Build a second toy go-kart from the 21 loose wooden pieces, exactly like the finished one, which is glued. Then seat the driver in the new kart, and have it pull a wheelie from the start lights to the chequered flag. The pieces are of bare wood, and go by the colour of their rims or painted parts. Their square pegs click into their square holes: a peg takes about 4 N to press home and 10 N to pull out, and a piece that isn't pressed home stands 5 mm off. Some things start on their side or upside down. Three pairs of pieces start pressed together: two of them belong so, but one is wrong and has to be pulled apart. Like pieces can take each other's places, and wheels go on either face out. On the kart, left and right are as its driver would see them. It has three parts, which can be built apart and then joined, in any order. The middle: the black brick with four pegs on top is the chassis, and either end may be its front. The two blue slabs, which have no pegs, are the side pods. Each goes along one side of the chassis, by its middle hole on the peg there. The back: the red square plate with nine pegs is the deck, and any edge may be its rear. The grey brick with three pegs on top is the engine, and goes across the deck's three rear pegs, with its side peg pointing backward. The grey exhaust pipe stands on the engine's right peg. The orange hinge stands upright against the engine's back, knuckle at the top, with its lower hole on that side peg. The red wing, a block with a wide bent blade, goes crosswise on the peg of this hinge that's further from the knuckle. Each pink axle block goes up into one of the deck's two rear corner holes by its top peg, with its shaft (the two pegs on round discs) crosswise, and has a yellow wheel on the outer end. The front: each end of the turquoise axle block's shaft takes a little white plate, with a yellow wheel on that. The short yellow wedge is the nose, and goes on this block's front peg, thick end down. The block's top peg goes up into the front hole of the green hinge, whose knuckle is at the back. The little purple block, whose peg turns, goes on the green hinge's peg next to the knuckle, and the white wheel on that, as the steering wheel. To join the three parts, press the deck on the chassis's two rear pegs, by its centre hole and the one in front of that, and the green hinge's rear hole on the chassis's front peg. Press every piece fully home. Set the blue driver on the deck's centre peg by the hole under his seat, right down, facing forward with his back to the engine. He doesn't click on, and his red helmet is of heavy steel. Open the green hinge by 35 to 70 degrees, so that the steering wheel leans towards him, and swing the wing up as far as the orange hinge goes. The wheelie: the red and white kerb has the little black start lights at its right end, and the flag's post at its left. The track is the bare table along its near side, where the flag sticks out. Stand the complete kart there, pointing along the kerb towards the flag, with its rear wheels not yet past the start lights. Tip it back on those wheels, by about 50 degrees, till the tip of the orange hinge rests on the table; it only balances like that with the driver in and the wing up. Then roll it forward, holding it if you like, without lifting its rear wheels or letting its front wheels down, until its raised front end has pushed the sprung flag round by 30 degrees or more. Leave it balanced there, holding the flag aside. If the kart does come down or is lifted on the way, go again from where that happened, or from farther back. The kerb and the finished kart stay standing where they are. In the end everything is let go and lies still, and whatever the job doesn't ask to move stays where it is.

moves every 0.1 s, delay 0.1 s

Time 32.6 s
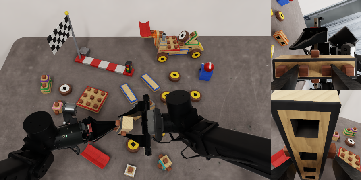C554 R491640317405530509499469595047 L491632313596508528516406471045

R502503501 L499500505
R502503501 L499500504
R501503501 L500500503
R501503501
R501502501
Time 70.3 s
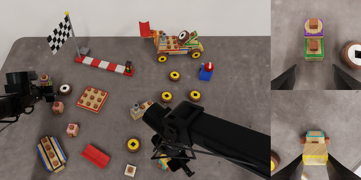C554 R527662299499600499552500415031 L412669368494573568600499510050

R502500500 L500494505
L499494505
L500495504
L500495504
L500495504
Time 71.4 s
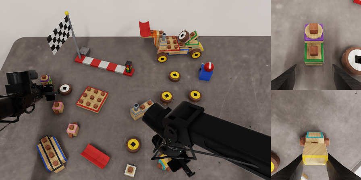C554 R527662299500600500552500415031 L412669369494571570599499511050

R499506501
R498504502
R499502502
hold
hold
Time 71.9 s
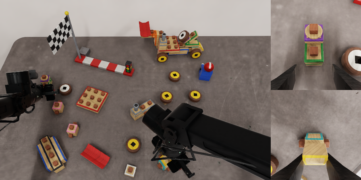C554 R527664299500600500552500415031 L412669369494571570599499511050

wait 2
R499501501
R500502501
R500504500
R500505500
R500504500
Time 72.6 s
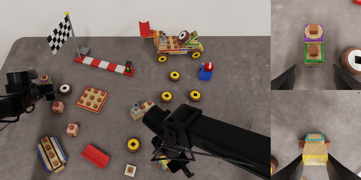C554 R527665299500600500552500414031 L412669369494571570599499511050

hold
hold
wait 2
R500503500
R500506500499500500490
R500505500
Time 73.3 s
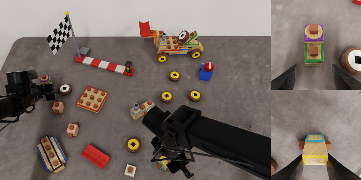C554 R527666299500600500552500414031 L412669369494571570599499511050

R501506499
R501507499
R501506499
R501504499
R501503499
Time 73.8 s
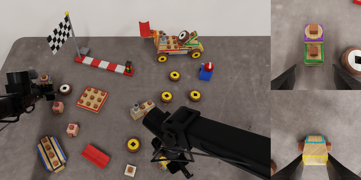C554 R527667299499600500552500414031 L412669369494571570599499511050

R501503499
R501504499
R501504499
R501503499
R501503499
R501503499
R501503499
R501503499
R501503499
R501503499
R501504499
R501504499
R501504499
R501505498
R501504499
R501504499
R501504499
R501504499
R501504499
R501504499
R501504499
R501504499
R501504499
R501504499
R501504499
R501504499
R501504499
R501504499 L499503504
R501504499 L498506507
R501504499 L498511510
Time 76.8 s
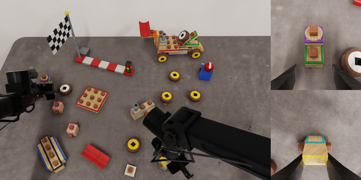C554 R527667299499600500552501414031 L412669371494571570599499511050

R501504499 L498513510
R501504499 L498509508
R501504499 L499508506
R501504499 L499507506
R501504499 L499508506
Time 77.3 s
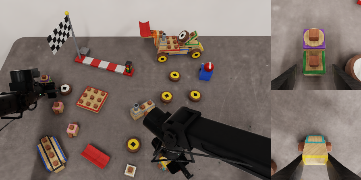C554 R527667299499600500552501414031 L412672374494571570599499511050

R501504499 L499507505
R501504499 L499507505
R501504499 L499508505
R501504499 L499506503
R501504499 L499505501
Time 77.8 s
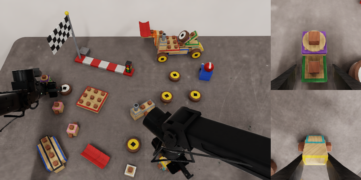C554 R527667299499600500552501414031 L411675377494571570599498511050

R501504499 L500503501
R501504499 L499503501500500500489
R501504499 L500503500500500500489
R501504499 L500504500500500500494
R501504499 L500503500
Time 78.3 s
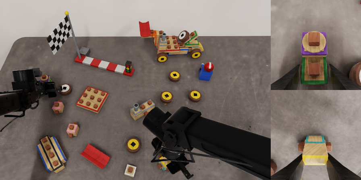C554 R527667299499600500552501414031 L411675377494571570599498511040

R501504499 L500503499
R501504499
R501504499 L500501499500500500478
R501504499 L500501499500500500478
R501504499 L500501499500500500488
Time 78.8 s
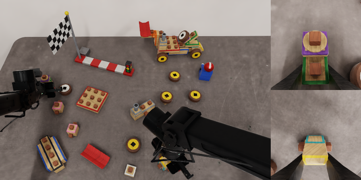C554 R527667299499600500552501414031 L411675378494571571599498511031

R501504499 L500501499500500500488
R501504499 L500501499499500500488
R501504499
R501504499
R501504499
R501504499
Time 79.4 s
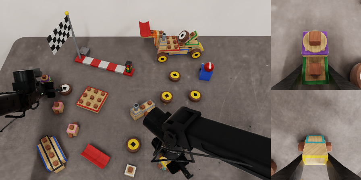C554 R527667299499600500552501414031 L411675378494570571599498511031

R501504499
R501504499
R501504499
R501504499
R501504499
R501504499
R501504499
R501504499
R501504499
R501502499 L500493500
R500500500 L500484500
R500493500 L504469497501500493490
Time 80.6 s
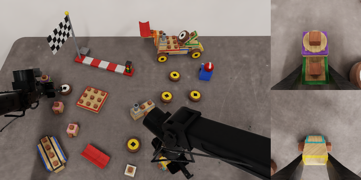C554 R527667299499600500552501414031 L411675377494572569599499511031

R501487499 L508453497503499487490
R499473500504503500490 L521447488504498477490
R496461502508506500490 L532450477503498470490
R483456509518514499490 L541460467500498467490
R473456514526521499490 L542465465498498467490
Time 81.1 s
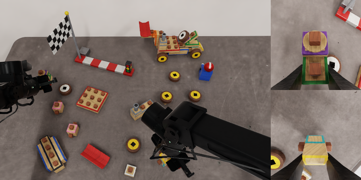C554 R526657300500600507548506412031 L420657368513572569594470514031

R464460519531526501490 L544466465496498469490
R461463523533528504490 L546466465496499470490
R459467525534527507490 L547469464494499471490
R457467525536525510490 L547470464493499471490
R457469525537524513490 L548472464492500471490
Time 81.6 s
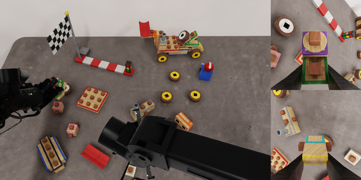C554 R507641309506584553514552416031 L441645350543565563570432523031

R459471524537522515490 L549472464491500472490
R470478518532517515490 L550473464490501473490
R480483512528512514490 L550473466489501473490
R490488506516507509490 L552479470488502474490
R496493503507503504490 L553483474488502475490
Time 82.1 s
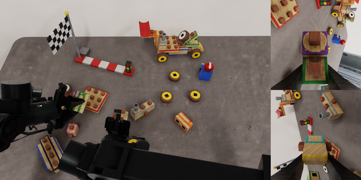C554 R491633316511551585481585451031 L465636332568553551536415539031

R499496501 L540487485494501483490
R499496500 L526488495501500491490
R499497500 L512489502504499497490
R499497500 L504490504505499498490
R499497500 L501490505505499499490
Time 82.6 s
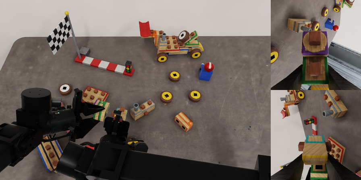C554 R491632317511549587478586454031 L479636325577545545522415548031

R499498500 L501490504505500499490
L501490503505500499490
L502490503505500498490
L501491503504500499490
L501495502
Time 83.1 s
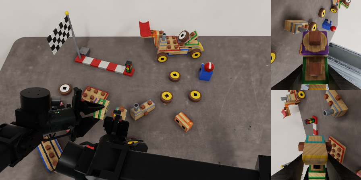C554 R491631317511548587478586455031 L479634326577544547521414546031

L500498501
hold
hold
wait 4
L503500499
L506501499
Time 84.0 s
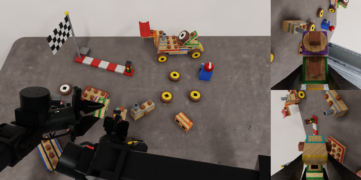C554 R491631317511548587478586455031 L479633326577543547521413545031

L508501499499500499490
L506501500
L506501500
L506501499
L504501499
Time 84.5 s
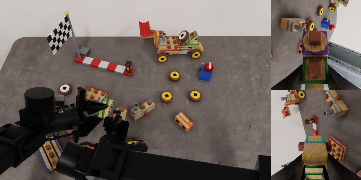C554 R491631317511548587478586455031 L482633326577543547521413545031

hold
hold
hold
hold
hold
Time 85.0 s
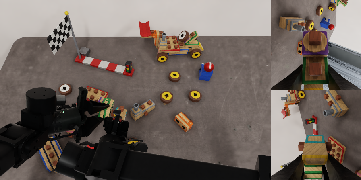C554 R491631317511548587478586455031 L483633326577543547521413545031

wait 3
L500501500499501499490
L501502499
L503501498
L505500498
L504500499
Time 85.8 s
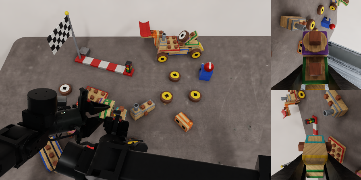C554 R491631317511548587478586455031 L484634326578543546520413546031

hold
hold
hold
R499500500500500501490 L503500498500501499490
R498499500 L505501497
R497499500500500502490 L506500496499502499490
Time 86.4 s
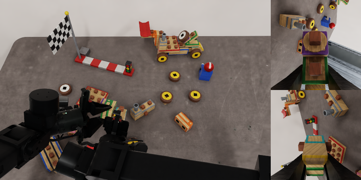C554 R491631317511548587478586455031 L485634325578542546520413546031

R496499500 L507500496
R494499500500500504490 L509500494
R494498500500500505490 L508500495
R493498500500499505490 L506500496
R493498499500499504490 L505499495499503499490
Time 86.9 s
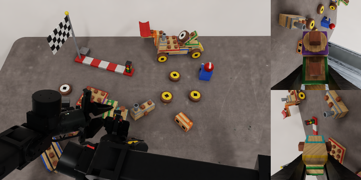C554 R491631317512548587479587455031 L486634325577542547519413546031

R492499499500499504490 L504499495499503499490
R493499499500499504490 L504500495499504499490
R493499499500499504490 L504500495499504499490
R493499499500499504490 L504500495499503499490
R495498499501499503490 L504499496
R496498499501500503490 L503499496
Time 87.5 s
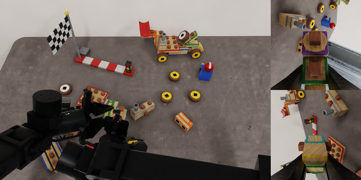C554 R490631317511549587478586454031 L486635325578542546520413546031

R496498499501500503490 L503499497
R496499500501500503490 L503499497
R496499500 L503499497
R496499500 L503499497
R496499500 L503499497
R497499500 L503499497
R497499500 L503499497
R496499500 L503499497
R496499500 L503499497
R498500500500500501490 L501499499
R500500500 L500500500500500500490
R500500500500500500519
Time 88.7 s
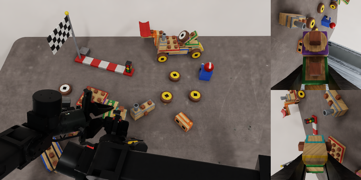C554 R490631317511548587478586455031 L486635325578542546520414546031

R500500500500500500519
R503502500499500498513 L498500503
R512506502498501493500 L492501511502494502490
R513507502498501493500 L493500509502495502490
R513507502498501492500 L495499506501497501490
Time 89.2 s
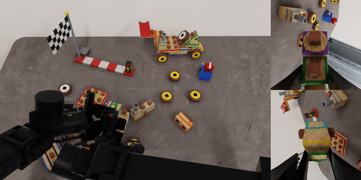C554 R487630317506548588472585456049 L488635323580542543521414547031

R510505501498501493500 L497499504
R506503500499500496500 L499499502
R503502501
R500497493
R498491486
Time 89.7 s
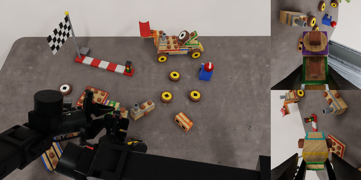C554 R490631317509549587477586454049 L487635325578543545520414547031

R497483482499500501500
R497478483
R505465499497502504500 L493502495504496509490
R513455513495503506500 L485504491507492519490
R533460516492505510500 L471511482509489530490
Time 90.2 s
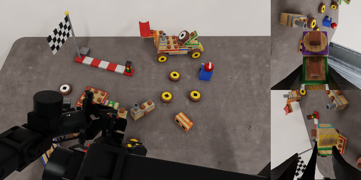C554 R489619313508551586473584452049 L486634323574546549525414544031

R549471512490506511500 L459518475508487536490
R557491503489506511500 L450523469506488540490
R559504499489506511500 L446527466504488542490
R557514495490506511500 L444529465502489543490
R556517494491507512500 L443529466501489543490
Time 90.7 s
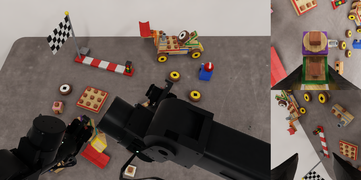C554 R515610318508565576453569445049 L468639309531570565562434542031

R554521493491506511500 L444530467499489543490
R552523492492506511500 L444531467498488542490
R550526491492506511500 L452537474496488539490
R549527491492506510500 L459542480496489537490
R548530491492506510500 L475532489498493523490
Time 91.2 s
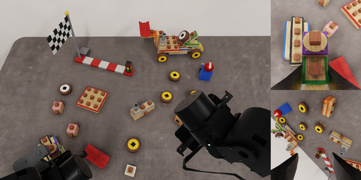C554 R544621315506576564435552444049 L448655295474575560583485554031

R547531491493506510500 L486519496501496510490
R544533490493506510500 L492506500503498503490
R542535491493506509500 L493502500502499503490
R538540491493506509500 L493499500502500504490
R535543492493507510500 L492499499502500504490
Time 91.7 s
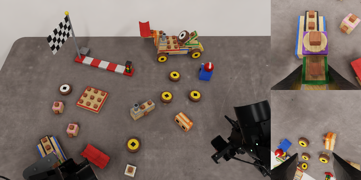C554 R569639310504586551421534449049 L445662293464573558582495557031

R518538496494506509500 L492499499501500504490
R503532500495505507500 L492499499501499504490
R497517502498503504500 L494499499501499503490
R498504503501502502500 L495500499
R499498503 L498500499
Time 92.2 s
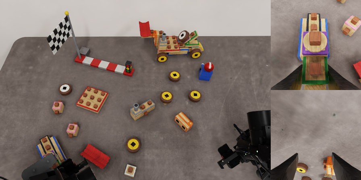C554 R576654308500591541414521453049 L444662293462571558582497558031

R499499502
hold
hold
hold
hold
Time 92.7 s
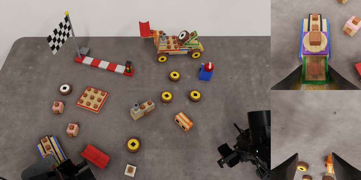C554 R576654309500591542414521453049 L443662292461571558581497558031

hold
L500503501
L500506501500501501490
L500506501
L500504501
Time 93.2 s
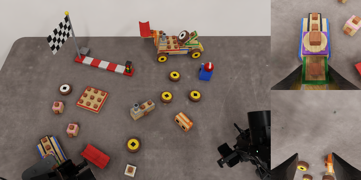C554 R576654309499591542414521454049 L444663293461571559582497558031

L500502500
hold
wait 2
L500504500
L500506500
L501504500
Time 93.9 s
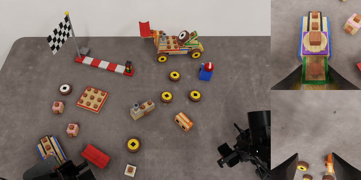C554 R576654309499591542414521454049 L443665293461571559582497558031

L501502500
hold
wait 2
L500503499499500500490
L500506499498500499490
L501507498
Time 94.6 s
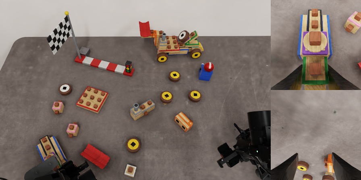C554 R576654309499591542414521454049 L443666293461571559582498557031

L501508498497500499490
L501511497496500499490
L501510496496500498490
L502508495496500498490
L502507495495500498490
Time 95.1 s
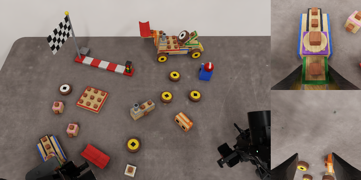C554 R576654309499591542414521454049 L443667293460570560582498557031

L502507495495500498490
L502506496496500497490
L502506496496500497490
L501506496496500498490
L501505496497500498490
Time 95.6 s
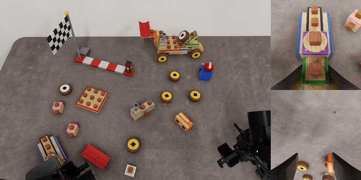C554 R576654309499591542414521454049 L443668293461571559582498557031

L501504496497500498490
L501504496497500499490
L501504497497500499490
L502504497497500499490
L502504497497500499490
L501504497497500498490
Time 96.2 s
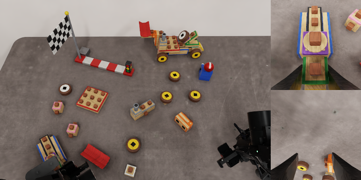C554 R576654309499591542414521454049 L443668293461571559582498557031

L501504497497500498490
L501504497
L501504497
L501504497
L501502499499500499490
L500500501500500500490
L500500501500500500519
